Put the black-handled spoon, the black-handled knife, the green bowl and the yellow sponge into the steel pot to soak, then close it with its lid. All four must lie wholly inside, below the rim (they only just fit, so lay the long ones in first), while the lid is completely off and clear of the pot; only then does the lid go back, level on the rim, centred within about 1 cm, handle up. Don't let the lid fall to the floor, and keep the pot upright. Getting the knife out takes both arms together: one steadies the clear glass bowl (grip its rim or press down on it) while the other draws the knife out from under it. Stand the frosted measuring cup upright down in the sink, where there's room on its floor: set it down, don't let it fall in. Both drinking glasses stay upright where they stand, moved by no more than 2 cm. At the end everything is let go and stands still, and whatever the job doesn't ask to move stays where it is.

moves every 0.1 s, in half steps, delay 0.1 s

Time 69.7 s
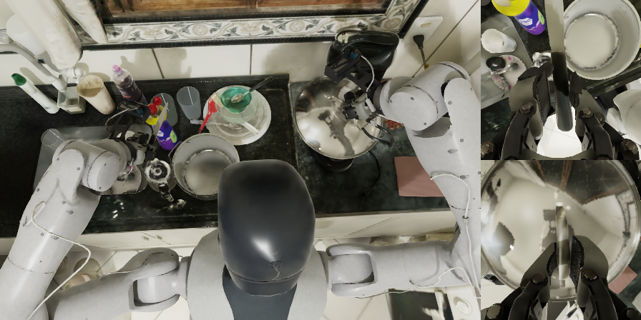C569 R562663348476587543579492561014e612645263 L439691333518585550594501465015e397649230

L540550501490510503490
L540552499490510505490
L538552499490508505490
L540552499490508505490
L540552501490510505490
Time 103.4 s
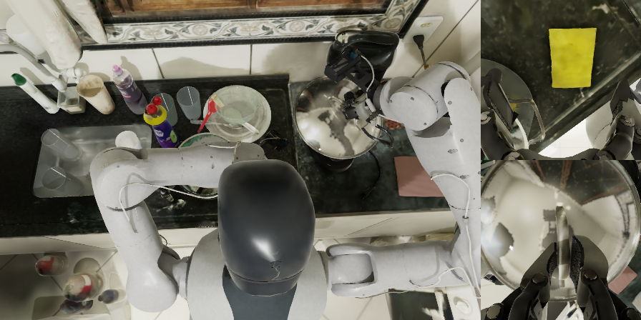C569 R562663348476587543579492561014e612645263 L519744333522595524575499434104e438645298

L518530503
L518532499
L512524501
L510518501
L508516503
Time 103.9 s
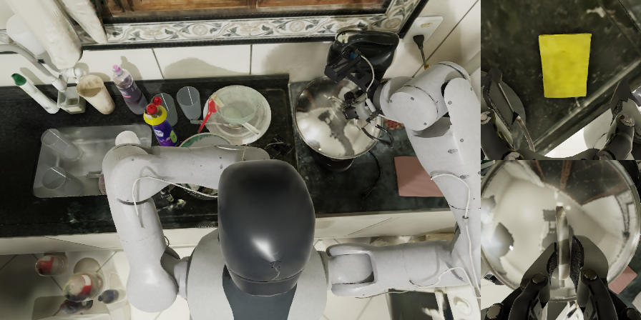C569 R562663348476587543579492561014e612645263 L522750333522595524575499434104e442648302

L508514503
L506512504
L506512504
L506510504
L506510504
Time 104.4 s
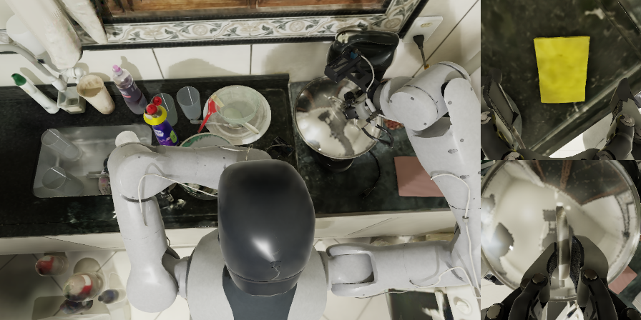C569 R562663348476587543579492561014e612645263 L523753333522595524575499434104e444650303

L506508504
L504506504
L502502504
L502500506
L502500506
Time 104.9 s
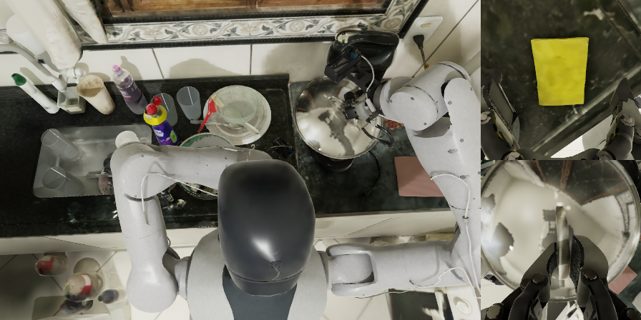C569 R562663348476587543579492561014e612645263 L524754333522595524575499434104e445650304

L502500504
hold
hold
hold
L502518500
L502536500
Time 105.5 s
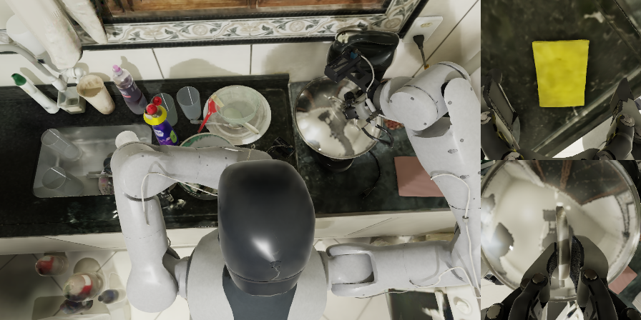C569 R562663348476587543579492561014e612645263 L524756333523594525575499434104e446652305

L500554498
L500558500
L500560500
L500558500
L500550500
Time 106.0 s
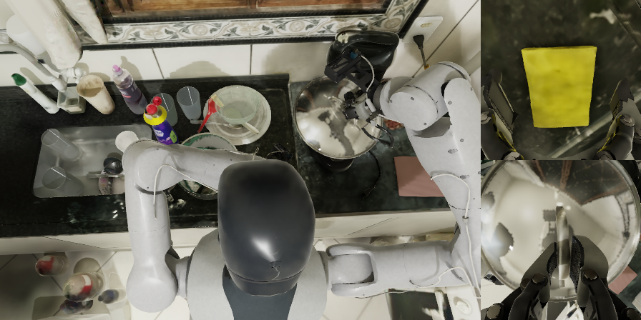C569 R562663348476587543579492561014e612645263 L525770333522594525575499434104e449658310

L500540500
L500520502500498500494
L500506500500500500494
L502498502500500500488
L502498502500500500488
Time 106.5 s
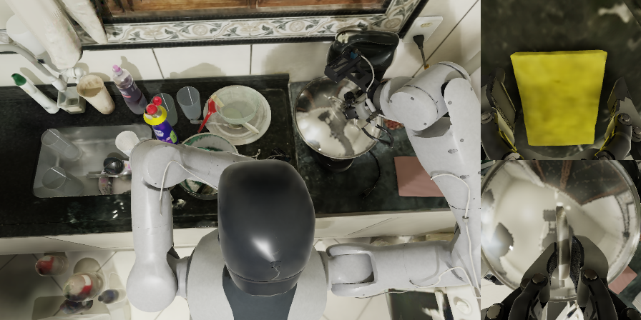C569 R562663348476587543579492561014e612645263 L524774333522594525576500434096e451661312

L500498502500500500488
L500500500500500500488
L500500500500500500488
L500500500500500500488
L500500500500500500488
